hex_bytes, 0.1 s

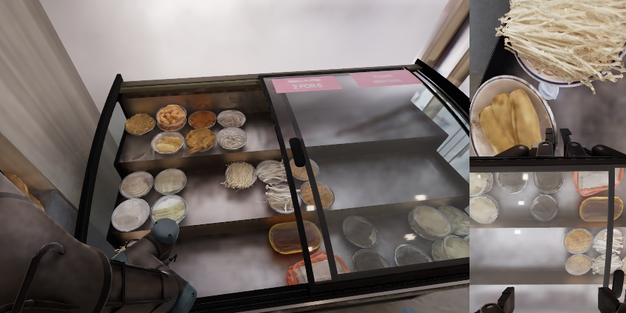R 492 307 298, -4 88 47, -99 1 -10, 87. L -305 880 194, -36 89 -27, 71 45 54, 10. Camera 923, 0 74 68, 100 0 0

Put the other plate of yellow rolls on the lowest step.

8008008008008008000008747AD6B3800894927C66
